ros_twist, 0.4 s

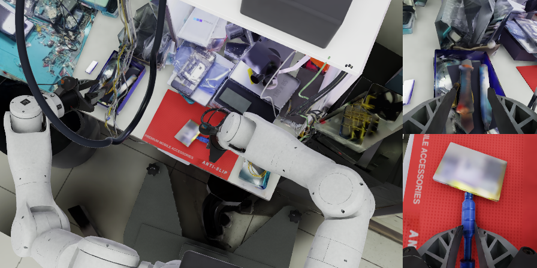R 408 109 17, 1 34 -94, 100 -5 0, 16. L 459 482 83, 73 -39 -56, -34 -92 19, 44. Camera 129 41 1261, 23 8 -97, 31 -95 0

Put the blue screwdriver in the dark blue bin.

right_twist: {linear: {x: -0.003, y: -0.086, z: 0.039}, angular: {x: 0.00, y: 0.00, z: 0.00}}
right_gripper: {position: 0.000}
left_twist: {linear: {x: -0.244, y: -0.030, z: 0.024}, angular: {x: 0.27, y: 0.04, z: -0.04}}
left_gripper: {position: 0.044}
